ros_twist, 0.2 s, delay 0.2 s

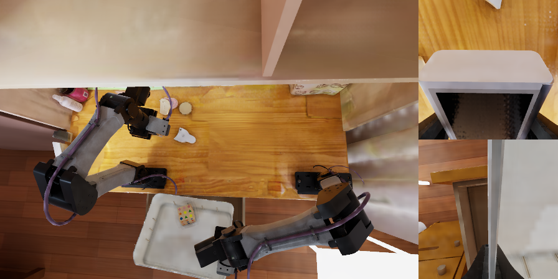R -208 -6 270, -27 3 -96, 12 99 0, 2. L 186 305 282, -2 2 -100, -98 18 2, 57. Camera 6 -8 1037, 18 11 -98, 3 -99 -10

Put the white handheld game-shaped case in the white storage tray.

right_twist: {linear: {x: 0.003, y: -0.008, z: -0.033}, angular: {x: 0.01, y: 0.02, z: 0.00}}
right_gripper: {position: 0.000}
left_twist: {linear: {x: -0.004, y: 0.002, z: 0.000}, angular: {x: 0.00, y: 0.00, z: 0.00}}
left_gripper: {position: 0.016}
